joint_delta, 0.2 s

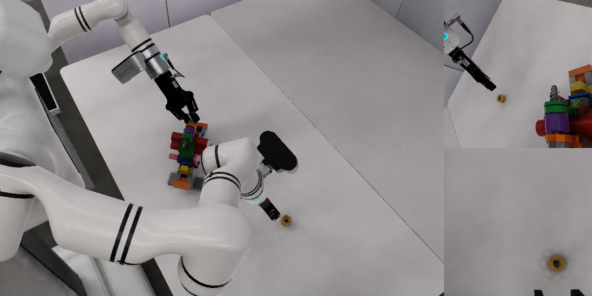R joints 49 75 -145 -88 51 56 62, 422 -241 96, 37 0 -93, 2 -100 1, 33. L joints -26 -110 86 82 111 79 -48, 368 45 163, 20 -72 -66, -50 50 -70, 22. Camera 115 -540 935, 29 50 -82, 86 -51 0

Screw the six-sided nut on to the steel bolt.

R489509498522491483502499 L500500500500500500500487
